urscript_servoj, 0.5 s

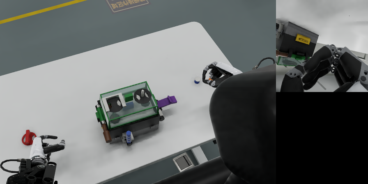R joints 1 -52 69 93 -65 9 2, 419 -263 185, 31 95 -6, 95 -31 1, 0, tips -66 121 182, -75 151 201, -73 119 151, -92 124 140, -112 129 130. L joints -55 45 15 -83 9 32 -1, 452 267 78, 48 -80 -35, 76 58 -30, 30, tips 49 113 185, 52 179 195, 53 126 143, 74 131 135, 94 134 126. Camera -26 173 968, 51 -22 -83, -39 -92 0
servoj([0.0100, -0.9082, 1.2098, 1.6182, -1.1371, 0.1491, 0.0378]) # right
rq_move(255) # right
set_thumb([-0.066, 0.121, 0.182]) # right
set_index([-0.075, 0.151, 0.201]) # right
set_middle([-0.073, 0.119, 0.151]) # right
set_ring([-0.092, 0.124, 0.140]) # right
set_little([-0.112, 0.129, 0.130]) # right
servoj([-0.9676, 0.7835, 0.2600, -1.4505, 0.1566, 0.5608, -0.0219]) # left
rq_move(172) # left
set_thumb([0.049, 0.113, 0.185]) # left
set_index([0.052, 0.179, 0.195]) # left
set_middle([0.053, 0.126, 0.143]) # left
set_ring([0.074, 0.131, 0.135]) # left
set_little([0.094, 0.134, 0.126]) # left

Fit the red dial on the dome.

servoj([0.2388, -1.0801, 1.2102, 1.3707, -1.1553, 0.5165, 0.1449]) # right
set_thumb([-0.066, 0.121, 0.183]) # right
servoj([-1.0037, 0.7220, 0.2447, -1.3726, 0.1475, 0.7275, 0.1713]) # left
rq_move(157) # left
set_thumb([0.049, 0.114, 0.185]) # left
